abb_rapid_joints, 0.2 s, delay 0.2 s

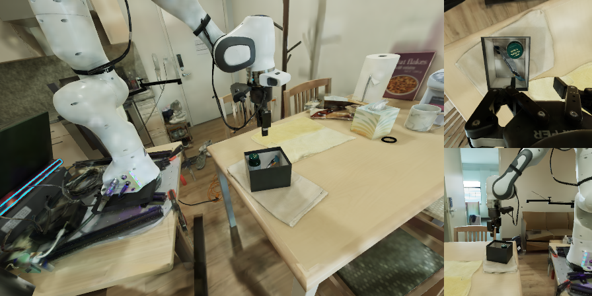R joints -7 8 3 -135 0 143 4, 507 -32 205, 0 0 -100, 11 99 0, 70. Camera 311 -582 519, 5 84 -54, 97 -16 -16
MoveAbsJ [-6.6,7.8,2.9,-135.3,-0.1,143.0,4.0], vmax, fine, tool0;
g_MoveTo 70.2;

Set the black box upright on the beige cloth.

Stop;
